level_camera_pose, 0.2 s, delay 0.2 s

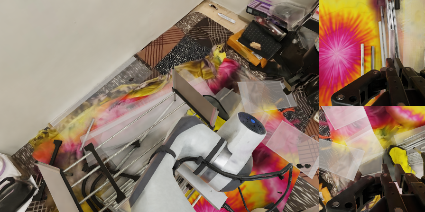R 382 509 305, 1 100 -1, -90 1 -43, 16. L 104 721 62, -27 91 -30, -73 0 68, 7. Camera 890, 0 90 44, 100 0 0
R595627326501600499410501457016 L526680265473591470427500568007

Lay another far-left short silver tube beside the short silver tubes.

L536692260474592470425500566000
